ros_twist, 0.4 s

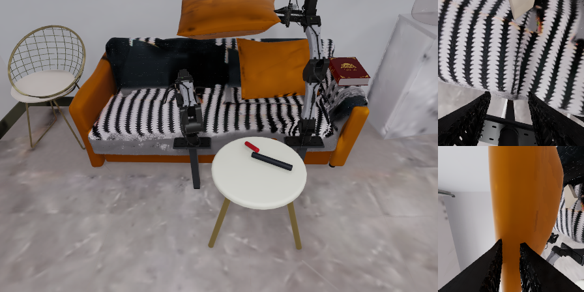R 371 -127 945, 26 97 0, -2 1 -100, 23. L 164 344 528, 48 10 -87, 21 -98 0, 62. Camera -1172 142 1459, 73 1 -68, 0 -100 -1

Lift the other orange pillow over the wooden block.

right_twist: {linear: {x: 0.002, y: 0.000, z: 0.000}, angular: {x: 0.00, y: 0.00, z: 0.00}}
right_gripper: {position: 0.000}
left_twist: {linear: {x: 0.063, y: 0.009, z: -0.001}, angular: {x: -0.04, y: 0.16, z: 0.04}}
left_gripper: {position: 0.063}
